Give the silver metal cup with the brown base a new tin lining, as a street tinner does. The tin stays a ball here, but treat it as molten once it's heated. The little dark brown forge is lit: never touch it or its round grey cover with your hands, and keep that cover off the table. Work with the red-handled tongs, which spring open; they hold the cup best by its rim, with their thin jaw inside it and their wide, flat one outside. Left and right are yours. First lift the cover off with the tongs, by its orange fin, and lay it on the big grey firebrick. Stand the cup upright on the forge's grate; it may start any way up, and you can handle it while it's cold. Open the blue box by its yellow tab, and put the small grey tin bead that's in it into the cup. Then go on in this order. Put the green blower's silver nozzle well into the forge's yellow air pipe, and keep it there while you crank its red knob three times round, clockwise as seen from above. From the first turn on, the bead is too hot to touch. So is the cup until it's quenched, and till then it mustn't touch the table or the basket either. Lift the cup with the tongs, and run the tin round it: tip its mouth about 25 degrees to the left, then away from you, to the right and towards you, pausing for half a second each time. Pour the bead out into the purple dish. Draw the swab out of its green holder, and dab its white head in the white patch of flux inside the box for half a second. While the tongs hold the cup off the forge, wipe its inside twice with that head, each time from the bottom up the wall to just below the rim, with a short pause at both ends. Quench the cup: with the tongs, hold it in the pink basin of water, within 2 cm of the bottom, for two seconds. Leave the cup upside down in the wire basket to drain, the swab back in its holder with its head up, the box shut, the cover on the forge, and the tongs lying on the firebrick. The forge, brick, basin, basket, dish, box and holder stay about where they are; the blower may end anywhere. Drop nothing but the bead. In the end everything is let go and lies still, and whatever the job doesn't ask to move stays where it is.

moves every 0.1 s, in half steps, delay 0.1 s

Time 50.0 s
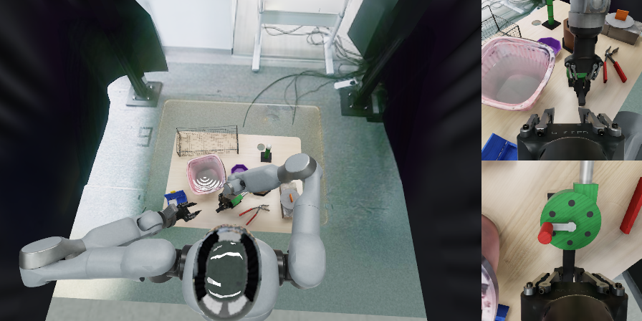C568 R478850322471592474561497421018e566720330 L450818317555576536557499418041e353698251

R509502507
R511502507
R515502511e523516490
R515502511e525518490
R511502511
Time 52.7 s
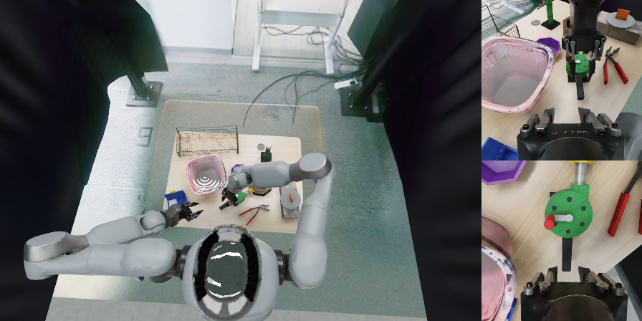C568 R484835327472593475560497420035e578713328 L455822319554575537557499418041e354703261

R555458573509510491500e535464491 L558564501
R559462579509512491500e535466489 L560570501
R548472564507510491500 L556568501498500502500
R534478549505508493500 L552562501
R518490524 L538546503e530554542
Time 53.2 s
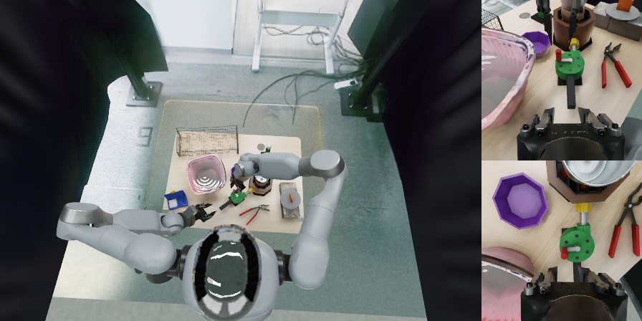C568 R496827343478596483553498416035e583705326 L471838319554576536557498418041e361717286

R507496511 L526534504e520540520
R502500500 L510518503
L502506502
hold
hold
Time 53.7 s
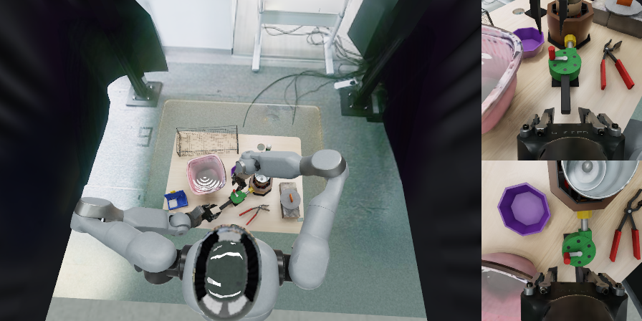C568 R497826344478596484553498415035e584704326 L474843320554576536557499418041e365725292

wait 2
R496516498 L504508504
R494530497 L511518509
R496526496 L509514507
R496522498 L507514507
R494522501 L509516507
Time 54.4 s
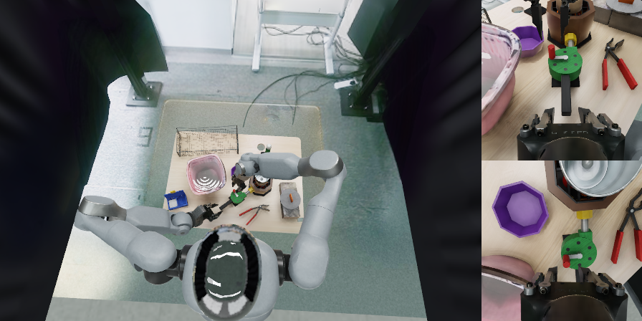C568 R496831344478596484552498415035e583707327 L476846321554576536557499418041e367727293

R493524495 L511516509
R494520497 L507514507
R496516498 L507510505
R496516500 L507510505
R496516500 L507510505
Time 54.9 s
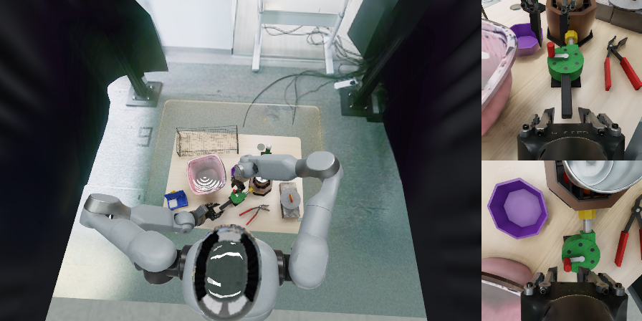C568 R496836343478596484552498415035e581710327 L478849323554576536557499418041e369729296

R496516498 L507510505
R498512498 L505506506
R498506498500498500471 L502502504500500500460
R496502500500498500471 L500500502500500500460
R496502500500498500481 L502500500500500500472
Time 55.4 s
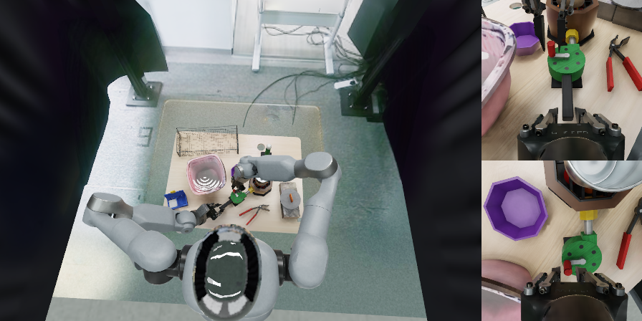C568 R495838343478596484552498415014e580711327 L479850323554576536557499418018e370731297

R498502500500500500493 L502500500500500500483
R500500500500500500493 L502500500500500500483
R500500498500500500493 L502500500500500500483
R498502500
R498502500
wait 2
R506500503
R513500507 L502500502
R525500510
R535500509
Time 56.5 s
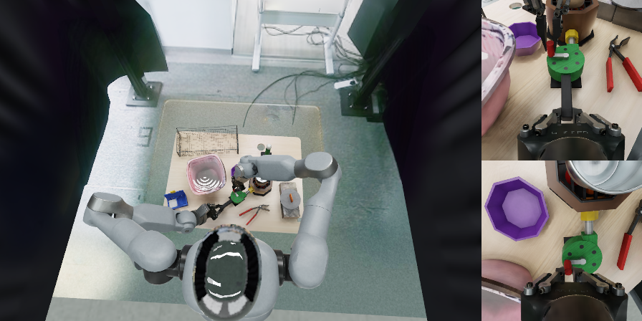C568 R497838344477596484553498415014e582711327 L479850324554576536557499418018e371731297

R538502499
R539502491
R534500479
R530500471e517480492
R521500464e512480497
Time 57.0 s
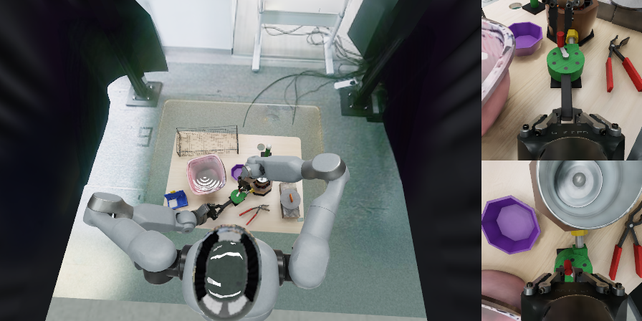C568 R505838342478596485552498414014e587709325 L479850324554576536557499418018e371731297

R512500459
R500500456
R490500455
R478500458
R469502463
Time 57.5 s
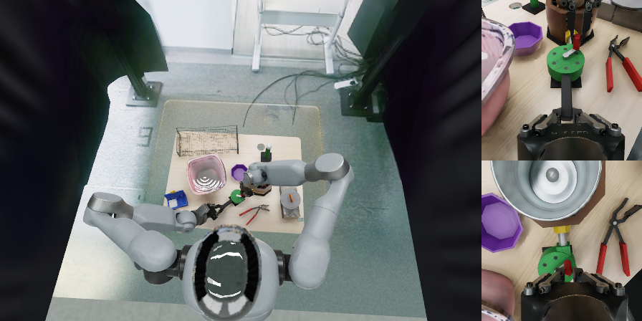C568 R506838334479596484552498414014e588707324 L479850324554576536557498418018e371731297

R460502475e475504512
R459500488e471504513
R466500503
R467500509
R470500519
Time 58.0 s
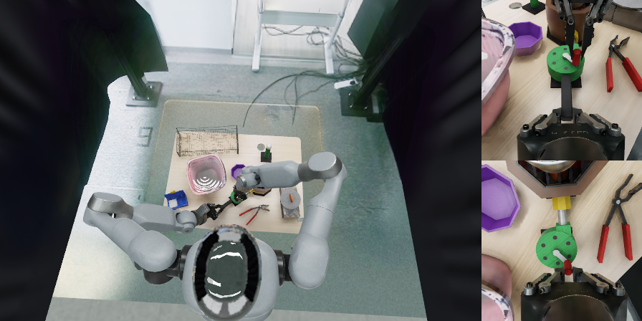C568 R496838332478596484552498415014e582709327 L479850324554576536557498418018e371731297

R474500524
R483500532
R489500535e494514501
R501500536e504514498
R507500536
